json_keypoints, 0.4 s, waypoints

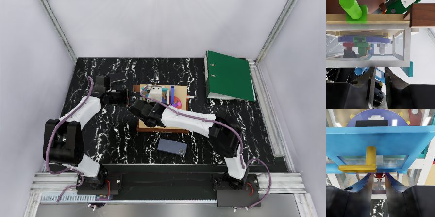R 298 59 132, 76 -3 -65, -4 -100 0, 20. L 345 125 181, 37 -73 -58, 82 -3 57, 16. Camera -178 10 968, 51 1 -86, 0 -100 -1
{"right": {"points": [206.6, 62.9, 209.9, 299.0, 79.1, 132.4, 297.2, 38.9, 132.3]}, "left": {"points": [300.1, 212.3, 250.4, 359.4, 124.4, 191.5, 330.1, 125.5, 171.1]}}

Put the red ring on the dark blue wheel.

{"right": {"points": [207.5, 63.0, 207.1, 299.6, 75.5, 129.4, 298.0, 41.7, 129.5]}, "left": {"points": [300.1, 212.6, 250.4, 359.5, 124.6, 191.6, 330.1, 125.7, 171.2]}}
